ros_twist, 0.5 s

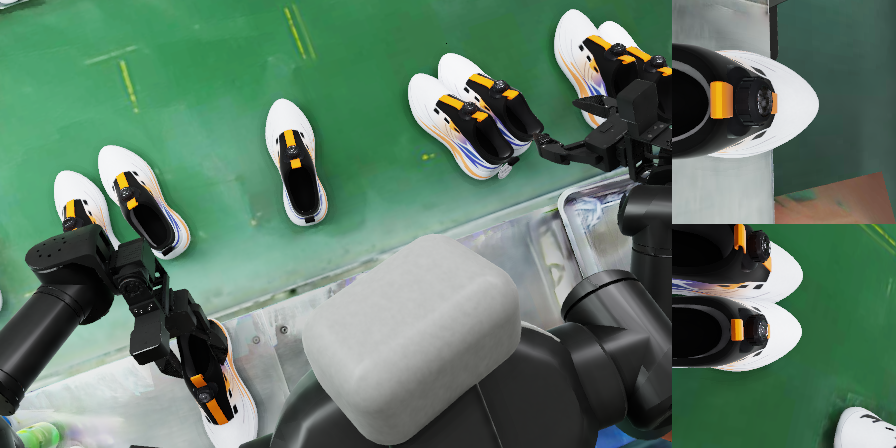R 340 -441 136, 68 23 -70, 32 -95 -1, 92. L 127 297 102, -72 -2 -69, 1 100 -4, 61. Camera 143 44 1113, 14 -5 -99, -34 -94 0

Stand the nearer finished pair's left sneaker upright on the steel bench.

right_twist: {linear: {x: -0.014, y: 0.002, z: -0.008}, angular: {x: 0.00, y: 0.00, z: 0.00}}
right_gripper: {position: 0.092}
left_twist: {linear: {x: -0.007, y: 0.002, z: -0.019}, angular: {x: 0.00, y: 0.00, z: 0.00}}
left_gripper: {position: 0.021}
